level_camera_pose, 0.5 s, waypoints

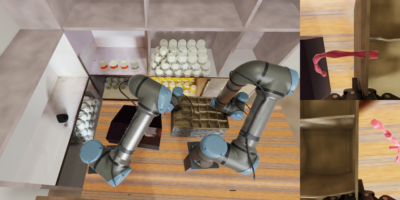R 615 1250 575, 1 100 0, 99 -1 -12, 5. L 168 1243 619, -2 100 -2, 100 1 -7, 5. Camera 1020, -2 86 51, 100 2 0
R654812394501600500599499488005 L542811405498600498600501493005

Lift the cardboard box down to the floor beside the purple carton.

R653814394500600500599500488000 L543811405499600499600501493000
